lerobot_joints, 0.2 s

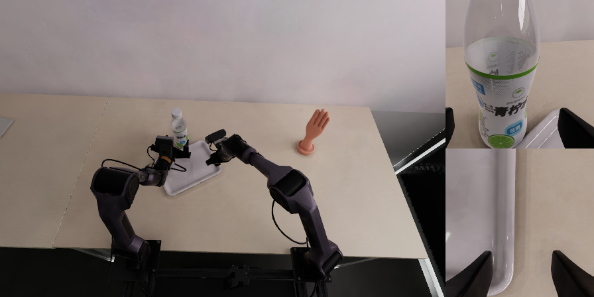R joints 42 134 -103 0 49 7, 393 41 52, 25 18 -95, 56 -83 -1, 52. L joints -13 106 -34 -1 -49 2, 436 233 105, 94 -16 -32, -17 -99 0, 91. Camera -113 28 951, 53 1 -85, 6 -100 3
{"right_j1.pos": 42.5, "right_j2.pos": 134.1, "right_j3.pos": -103.0, "right_j4.pos": 0.2, "right_j5.pos": 48.5, "right_j6.pos": 7.1, "right_grip.pos": 52, "left_j1.pos": -12.6, "left_j2.pos": 105.6, "left_j3.pos": -34.1, "left_j4.pos": -1.3, "left_j5.pos": -49.1, "left_j6.pos": 2.0, "left_grip.pos": 91}

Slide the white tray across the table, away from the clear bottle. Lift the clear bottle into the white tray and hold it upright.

{"right_j1.pos": 45.4, "right_j2.pos": 138.3, "right_j3.pos": -106.1, "right_j4.pos": -2.2, "right_j5.pos": 47.5, "right_j6.pos": 12.1, "right_grip.pos": 50, "left_j1.pos": -11.3, "left_j2.pos": 113.3, "left_j3.pos": -44.4, "left_j4.pos": 0.3, "left_j5.pos": -45.2, "left_j6.pos": 1.2, "left_grip.pos": 90}
